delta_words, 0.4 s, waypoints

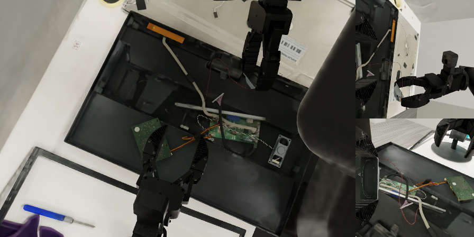R 159 864 240, -11 65 -75, -20 73 66, 70. L 10 829 117, 31 31 90, 95 -5 -31, 63. Camera 980, 0 98 18, 100 0 0

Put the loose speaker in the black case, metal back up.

R left 38 up 12 near 23 tipnear 16 cw 7 tipright 1 close 41 L right 15 up 13 near 6 tipaway 12 cw 7 tipright 1 close 5
